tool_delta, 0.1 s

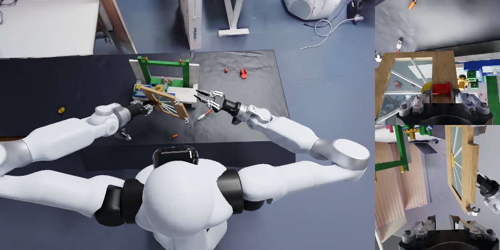R 30 851 447, -93 -21 32, -30 -10 -95, 25. L -175 940 448, 45 67 59, -88 21 42, 34. Camera 1167, -1 94 34, 100 1 0

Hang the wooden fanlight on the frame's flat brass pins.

R501500500500500500501 L493485509509499483466
